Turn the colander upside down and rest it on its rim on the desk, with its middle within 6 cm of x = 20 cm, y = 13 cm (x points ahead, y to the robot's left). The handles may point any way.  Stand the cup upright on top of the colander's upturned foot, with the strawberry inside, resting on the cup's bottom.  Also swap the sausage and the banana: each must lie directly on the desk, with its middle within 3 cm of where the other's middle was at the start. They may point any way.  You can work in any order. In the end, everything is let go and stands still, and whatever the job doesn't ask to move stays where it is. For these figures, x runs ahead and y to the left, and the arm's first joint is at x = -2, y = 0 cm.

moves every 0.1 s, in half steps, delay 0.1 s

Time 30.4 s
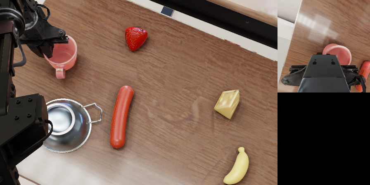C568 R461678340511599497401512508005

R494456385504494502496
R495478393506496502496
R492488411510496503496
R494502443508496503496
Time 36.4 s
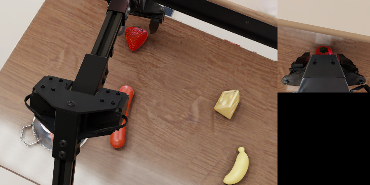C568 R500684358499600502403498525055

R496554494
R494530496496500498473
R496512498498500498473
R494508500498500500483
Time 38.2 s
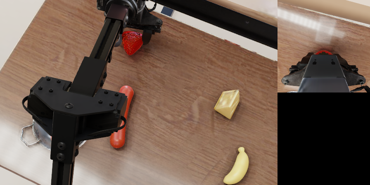C568 R496683350494600499401494515039

R429424419529458514490
R428430413531458510490
R428432415536458508490
R429432417544458503490
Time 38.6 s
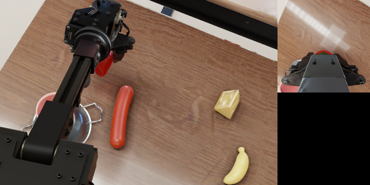C568 R481672334483597515403485483039

R429434417548460499490
R437448426544466497490
R444464434540470497490
R463488455524482498490
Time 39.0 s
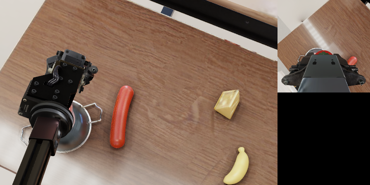C568 R469664319477590537410495456039

R476504472512492499490
R489504489506496500490
R494494498504496500490
R500488504506498500490
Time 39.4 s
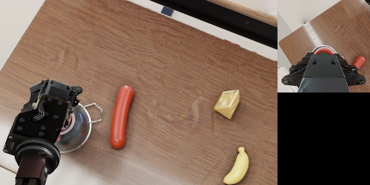C568 R466666315477589539411497454039

R498488504
R498488504
R498488504
R498492502
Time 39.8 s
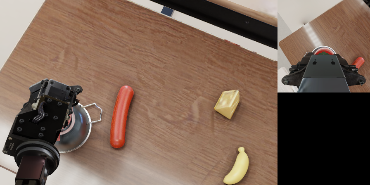C568 R466666315477589540412498453039

R500494502
R500496502
hold
hold
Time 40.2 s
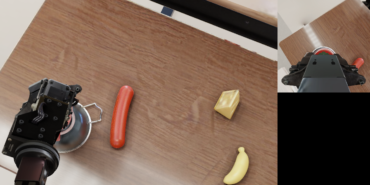C568 R466665315476588541412498453039

R502520500
R504544500496500500490
R506544498494502500490
R504540496492502499490
R504522498496502500514
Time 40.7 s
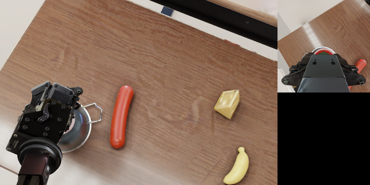C568 R466670316476588541412498452039

R504512496496502500509
R504506498498502500506
R502506498
R502506498
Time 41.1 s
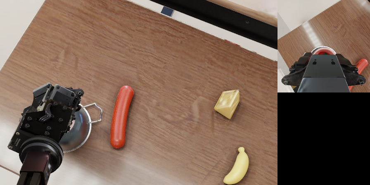C568 R466671316476588541412498453049

R502506498
R502504498
hold
hold
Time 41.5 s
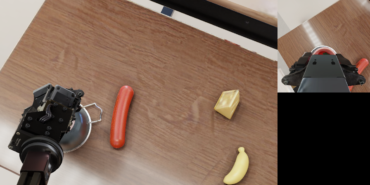C568 R466672315476588540412498453049

hold
R502474502
R504446504502498500500
R523428512
R546412525
R550434525502502498500
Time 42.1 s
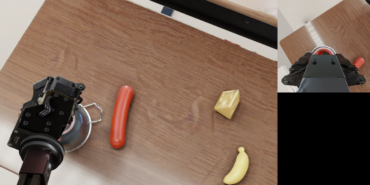C568 R469662317474589538412495453049

R543456523
R523478512
R512492505
hold
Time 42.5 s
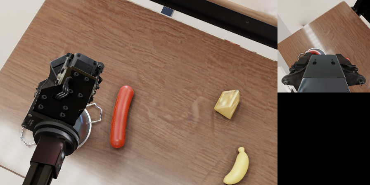C568 R474656319476588540412497454049

hold
R502496500
R502496500
hold
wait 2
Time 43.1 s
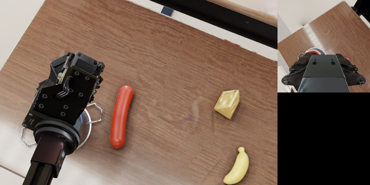C568 R474656319476589540412497453049

hold
hold
hold
hold
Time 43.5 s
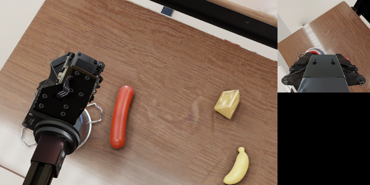C568 R474656319476589540412497453049

hold
hold
hold
hold
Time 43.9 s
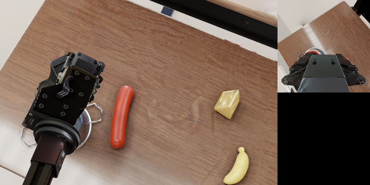C568 R474656319476589540412497453049

hold
hold
hold
hold
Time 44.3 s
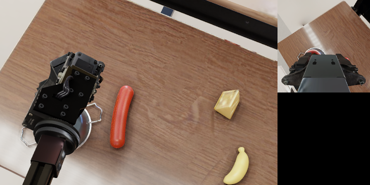C568 R474656319476589540412497453049

done
